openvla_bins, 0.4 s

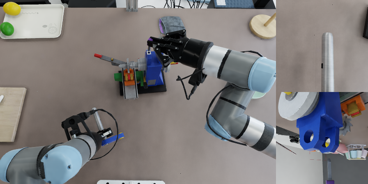R 45 -153 547, -80 -36 48, -54 78 -31, 13. L -140 160 689, 11 -1 99, 90 -43 -11, 20. Camera 774, 1 -34 -94

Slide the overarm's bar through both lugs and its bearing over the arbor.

128 128 128 128 128 128 1 136 92 115 165 128 192 0
